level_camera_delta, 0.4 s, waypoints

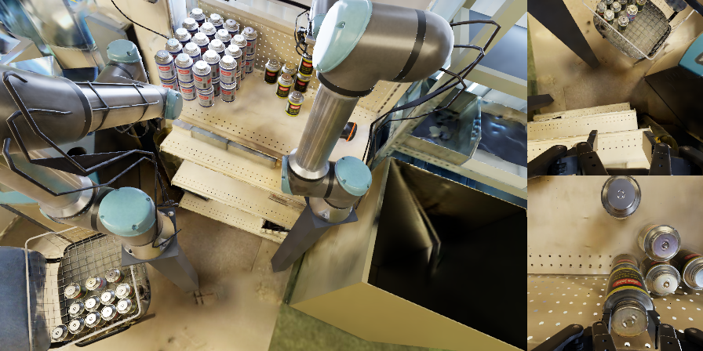R 268 683 950, 10 96 27, -93 -1 38, 44. L -311 811 622, 0 100 0, -89 0 46, 57. Camera 876, 10 87 48, 99 -11 0

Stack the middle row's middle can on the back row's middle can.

R495450485500500500511 L500500500500500500499
